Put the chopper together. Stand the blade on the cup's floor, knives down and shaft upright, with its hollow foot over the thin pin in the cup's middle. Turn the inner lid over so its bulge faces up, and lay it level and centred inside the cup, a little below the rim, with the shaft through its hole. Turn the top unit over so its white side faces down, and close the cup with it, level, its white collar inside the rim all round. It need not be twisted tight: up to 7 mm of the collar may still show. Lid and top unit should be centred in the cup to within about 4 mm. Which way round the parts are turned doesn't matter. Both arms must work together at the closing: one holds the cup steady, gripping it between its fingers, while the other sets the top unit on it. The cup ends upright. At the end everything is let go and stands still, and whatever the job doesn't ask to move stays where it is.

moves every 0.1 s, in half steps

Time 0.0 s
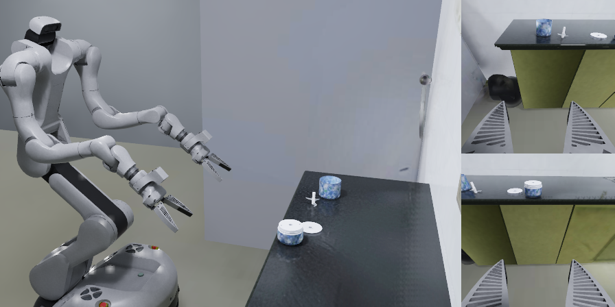C519 R459709659573563474468498405119e322653716 L495708770575561475468500405119e357653826 E500527

R488492502501492502460 L494490500494504502483 B500500502 E498499
R478482505499484504460 L490482501487508504483
R459474505500472506460 L483470507479514507491
R450468508500464506460 L479462507475518508500
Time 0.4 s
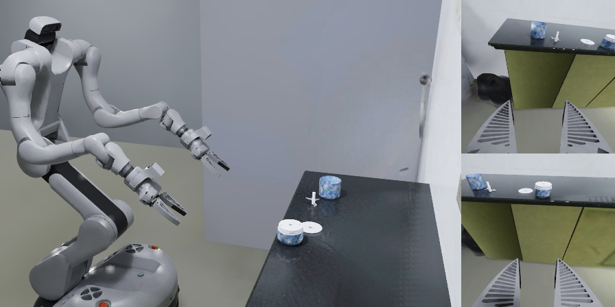C519 R455704662575565486483499401055e318654708 L492704769570560462462487409100e357652832 E500527

R441464500497462509463 L476456510473518509500
R438464497497462509488 L475456508471520509500
R438462497497462509500 L473456509471520509500
R438462497497462509500 L476458512471520509500
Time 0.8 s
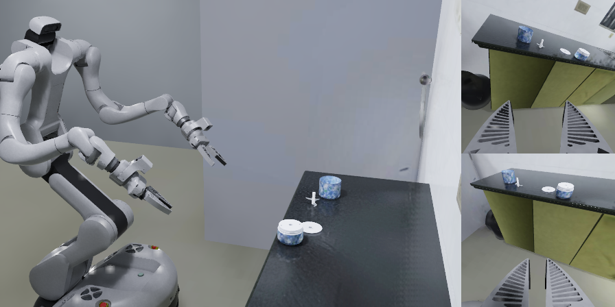C519 R443697664572569507510498401029e308651687 L487694770560554440451466420100e359650842 E500527

R441462498497462509500 L476458510472520511500
R442460497496462508500 L478458511472518511500
R445458499496462508500 L478456509471518509500
R443460499496462508500 L478458509471520509500
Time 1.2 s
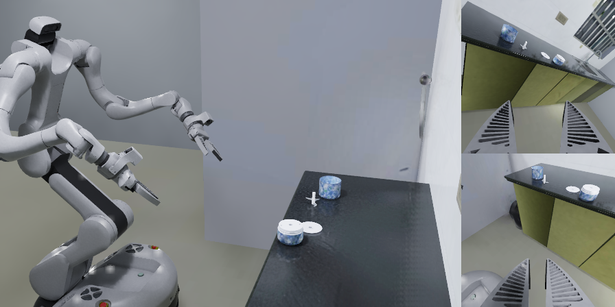C519 R432689666564573525537499407029e302642670 L481686771546543422444446437100e363645851 E500527

R447462498496462508500 L482458510473518509500
R449464499496464508500 L485456513473516509500
R461470498497472505500 L490464509478512505500
R472478498499480504500 L497476509486508502500
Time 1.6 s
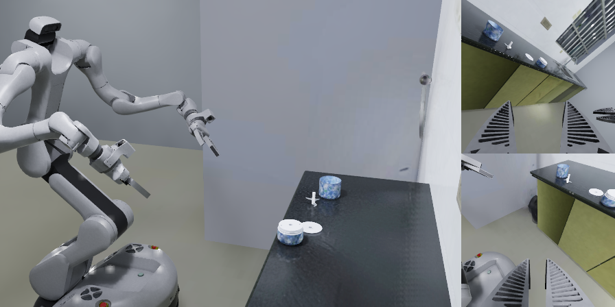C519 R423682666554576537556500417029e300632660 L478679772535531412441434453100e367640856 E500527

R487490500499490503500e497474476 L499488503494504502500
R497496499e496484487 L501494502
hold
hold
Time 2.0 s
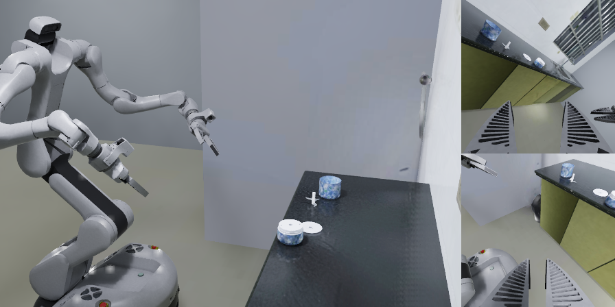C519 R422681666552576538559500419029e300630657 L478678773534530411441433455100e369639857 E500527

hold
B505501500
B510502500
B514503500
B518504500
B521505500
B522505500
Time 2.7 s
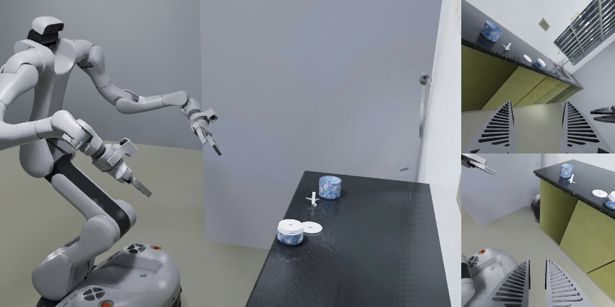C519 R425681666552576538559500419029e303630657 L481678772534530411441433455100e372639857 E500527

B522506500
B522506500
B522506500
B522506500
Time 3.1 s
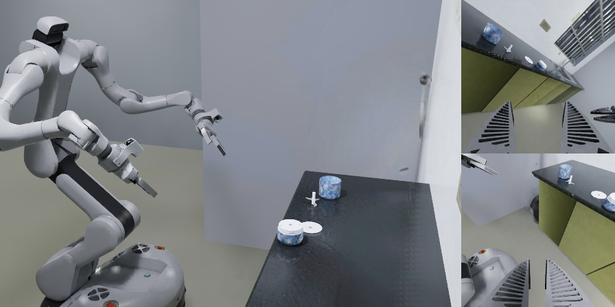C519 R430681665552576538559500419029e308630656 L486678771534530411441433455100e377639856 E500527

B522505500
B522505500
B522505500
B522506500
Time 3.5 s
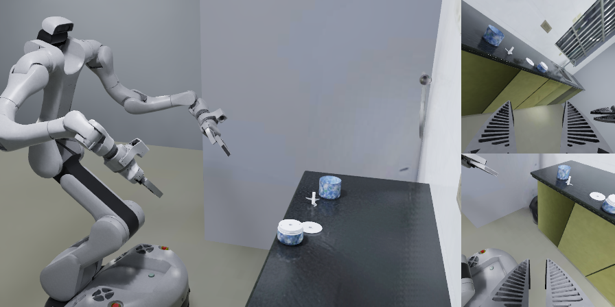C519 R435681664552576538559500419029e313630656 L491678771534530411441433455100e382639855 E500527

B522506500
B522506500
B522506500
B522506500
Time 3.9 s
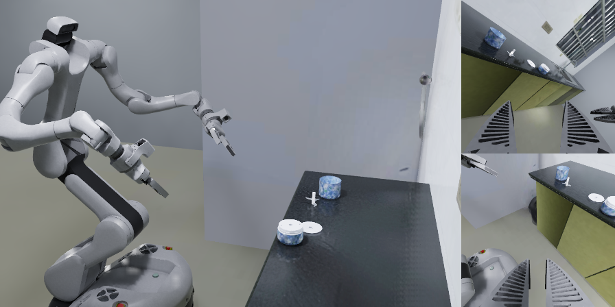C519 R440681664552576538559500419029e318630655 L496678770534530411441433455100e387639855 E500527

B521506500
B521505500
B521505500
B522505500
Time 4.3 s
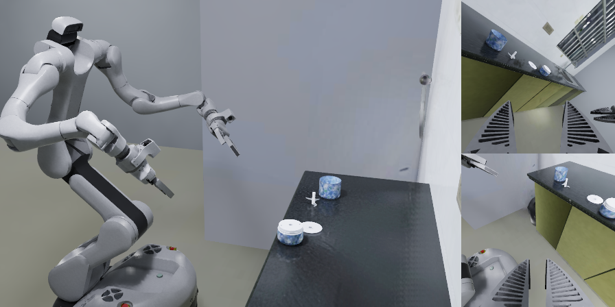C519 R445681664552576538559500419029e323630655 L501678770534530411441433455100e392639855 E500527

B522506500
B522506500
B522506500
B522506500
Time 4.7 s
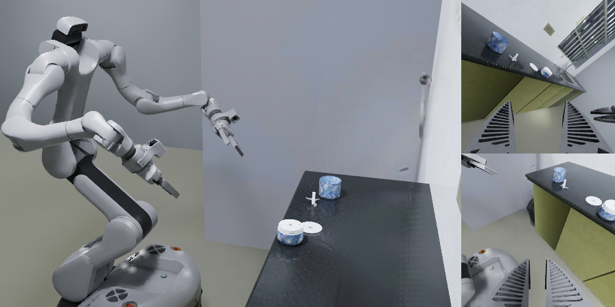C519 R450681663552576538559500419029e328630654 L506678769534530411441433455100e397639854 E500527

B522506500
B522506500
B522505500
B522505500
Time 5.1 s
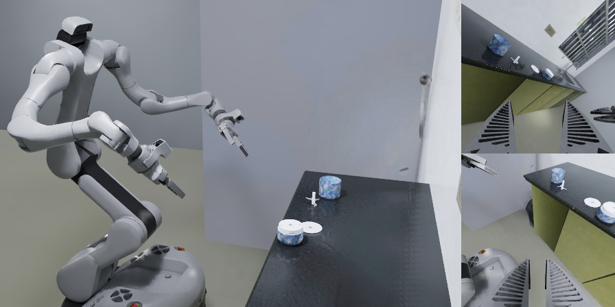C519 R455681663552576538559500419029e333630654 L511678769534530411441433455100e402639854 E500527

B522505500
B522506500
B522506500
B522506500
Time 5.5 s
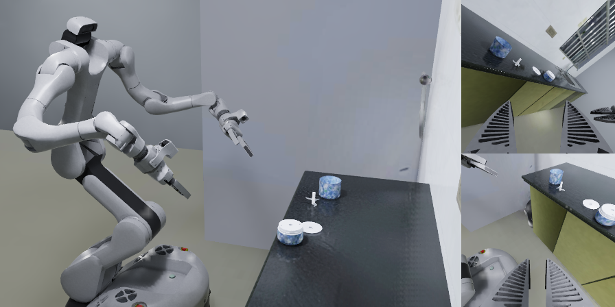C519 R460681662552576538559500419029e338630653 L516678768534530411441433455100e407639853 E500527

B522506500
B522506500
B522506500
B521505500
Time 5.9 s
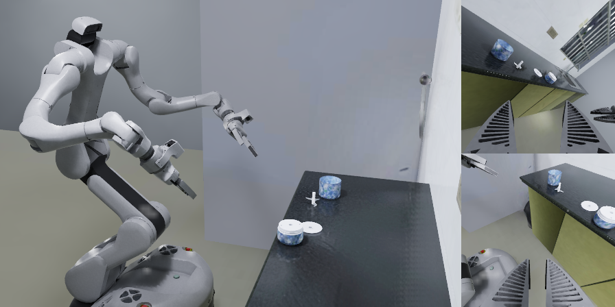C519 R465681662552576538559500419029e343630653 L522678768534530411441433455100e412639853 E500527

B521505500
B521505500
B522506500
B522506500
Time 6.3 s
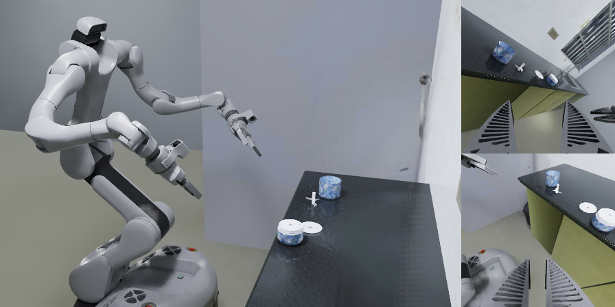C519 R470681661552576538559500419029e348630652 L526678767534530411441433455100e417639852 E500527

B522506500
B522506500
B522506500
B522506500
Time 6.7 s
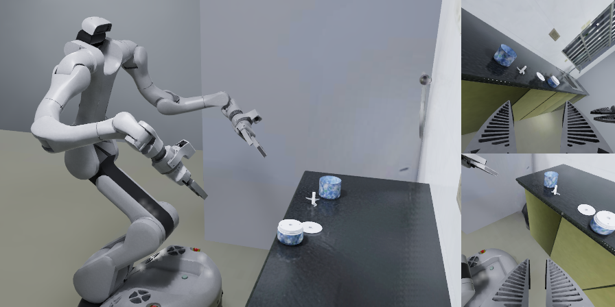C519 R475681661552576538559500419029e353630652 L531678767534530411441433455100e422639852 E500527

B522505500
B522505500
B522505500
B522506500
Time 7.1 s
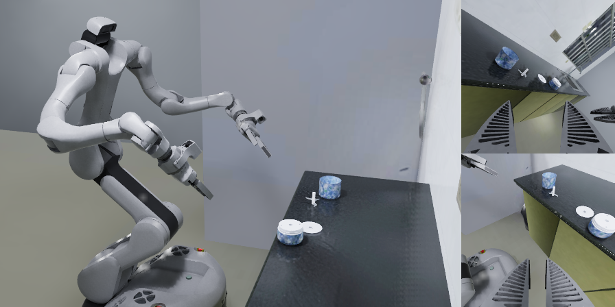C519 R480681660552576538559500419029e358630651 L536678766534530411441433455100e427639851 E500527

B522506500
B522506500
B522506500
B522506500
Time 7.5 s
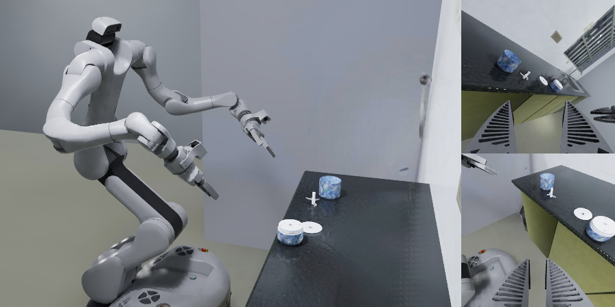C519 R485681660552576538559500419029e363630651 L542678766534530411441433455100e432639851 E500527

B522506500
B522505500
B522505500
B522505500
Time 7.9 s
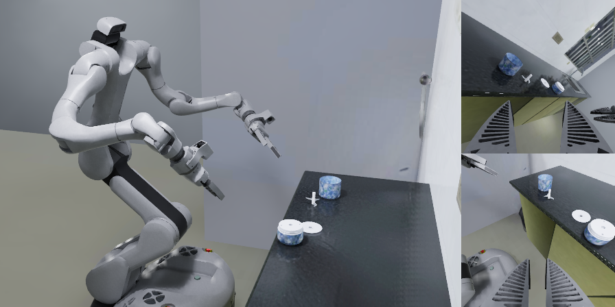C519 R490681659552576538559500419029e368630650 L547678765534530411441433455100e437639850 E500527

B522506500
B522506500
B522506500
B521506500
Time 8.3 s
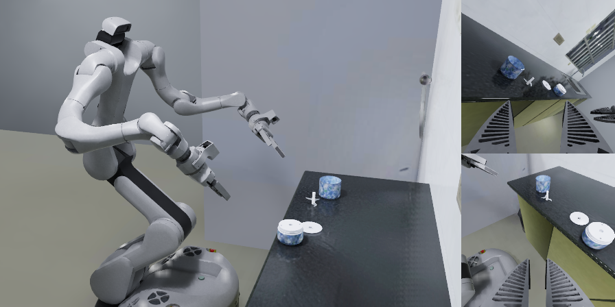C519 R495681659552576538559500419029e373630650 L552678765534530411441433455100e442639850 E500527

B521506500
B521506500
B522505500
B522505500
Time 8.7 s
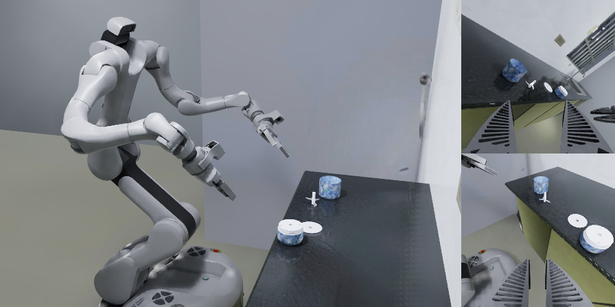C519 R500681658552576538559500419029e378630649 L556678765534530411441433455100e447639849 E500527

B522505500
B522506500
B522506500
B522506500
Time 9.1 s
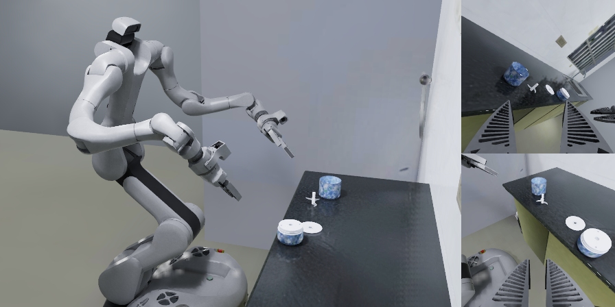C519 R505681658552576538559500419029e383630649 L561678764534530411441433455100e452639849 E500527

B522506500
B522506500
B522505500
B522505500
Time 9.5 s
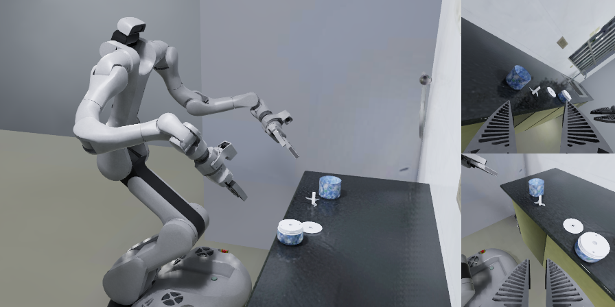C519 R510681657552576538559500419029e388630648 L567678764534530411441433455100e457639848 E500527

B522505500
B522506500
B522506500
B522506500
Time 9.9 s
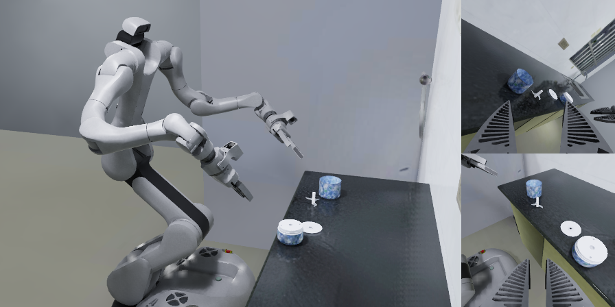C519 R515681657552576538559500419029e393630648 L572678763534530411441433455100e462639848 E500527

B522506500
B522506500
B521506500
B521506500
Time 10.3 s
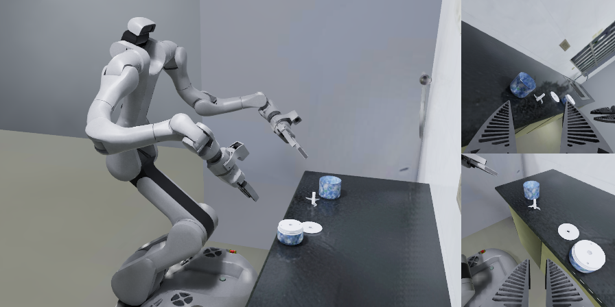C519 R520681656552576538559500419029e398630647 L577678763534530411441433455100e467639847 E500527

B521505500
B522505500
B522505500
B522505500
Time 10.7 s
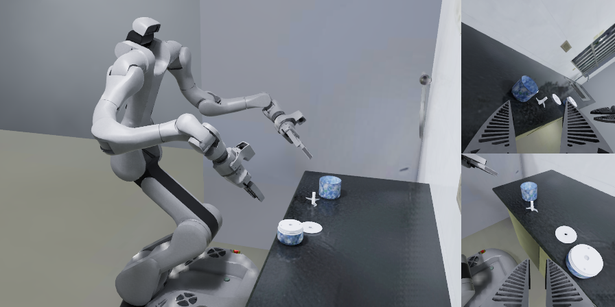C519 R525681656552576538559500419029e403630647 L581678762534530411441433455100e472639847 E500527

B522506500
B522506500
B522506500
B522506500
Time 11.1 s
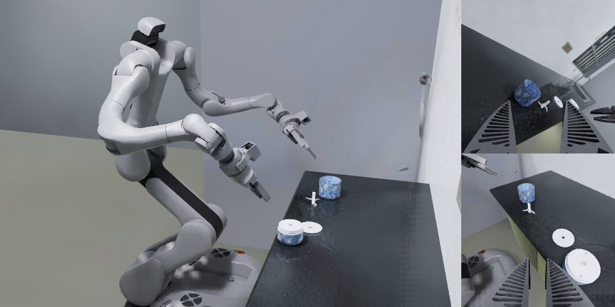C519 R530681655552576538559500419029e408630646 L587678761534530411441433455100e477639846 E500527

B522506500
B522506500
B522506500
B522505500
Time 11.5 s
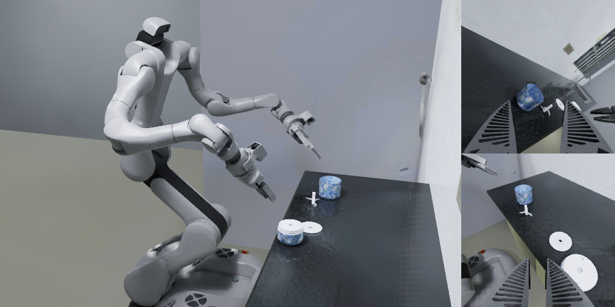C519 R535681655552576538559500419029e413630646 L592678761534530411441433455100e482639846 E500527

B522505500
B522505500
B522506500
B521506500
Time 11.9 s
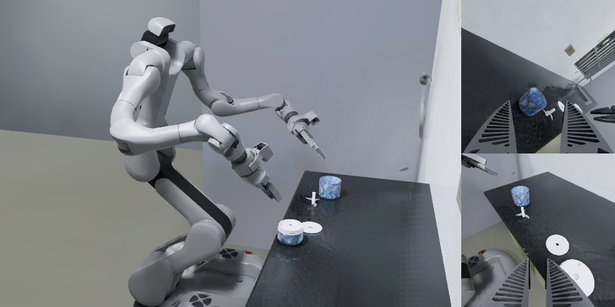C519 R540681654552576538559500419029e418630645 L597678760534530411441433455100e487639845 E500527

B521506500
B521506500
B522506500
B522506500
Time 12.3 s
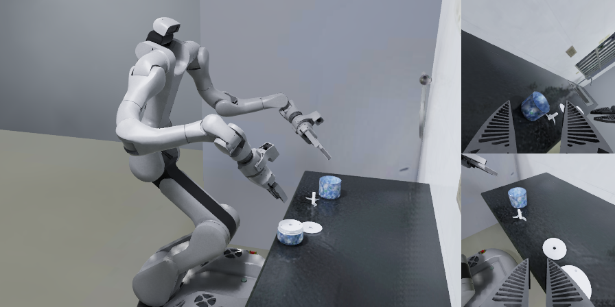C519 R545681654552576538559500419029e423630645 L601678760534530411441433455100e492639845 E500527

B522505500
B522505500
B522505500
B517504500
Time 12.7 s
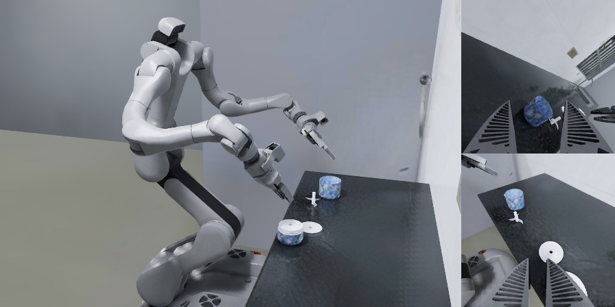C519 R550681653552576538559500419029e428630644 L606678759534530411441433455100e497639844 E500527

B512504500
B508503500
hold
hold
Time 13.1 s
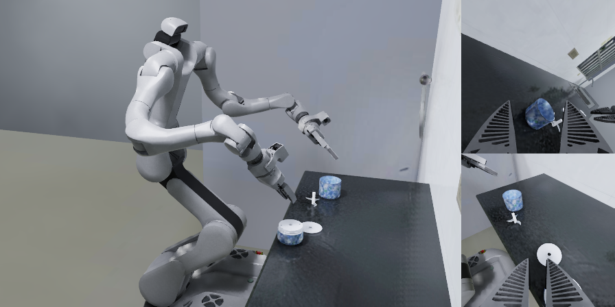C519 R552681653552576538559500419029e430630644 L609678759534530411441433455100e499639844 E500527

hold
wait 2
R504502505e503502501
R512506519504498501500e514506504
R527514538507496502500e528510508
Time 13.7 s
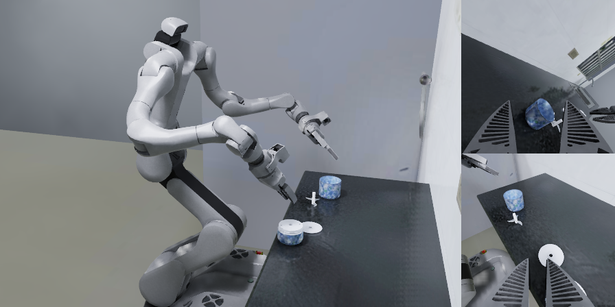C519 R554683656551576540560502420029e432630645 L609678759534530411441433455100e499639844 E500527

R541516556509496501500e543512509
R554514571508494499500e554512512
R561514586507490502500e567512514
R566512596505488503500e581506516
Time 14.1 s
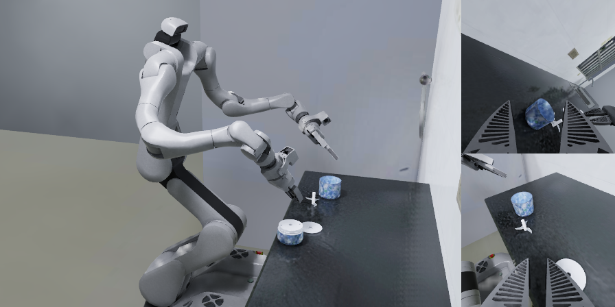C519 R562690672546575547565508424030e443632647 L609678759534530411441433455100e499639844 E500527

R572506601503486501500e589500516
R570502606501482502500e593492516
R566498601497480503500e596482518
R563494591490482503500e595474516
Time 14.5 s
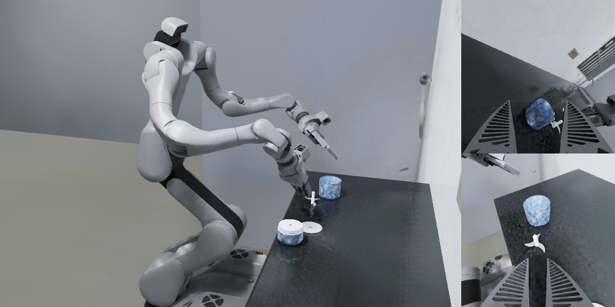C519 R572695693536578552574510433030e459631650 L609678759534530411441433455100e499639844 E500527

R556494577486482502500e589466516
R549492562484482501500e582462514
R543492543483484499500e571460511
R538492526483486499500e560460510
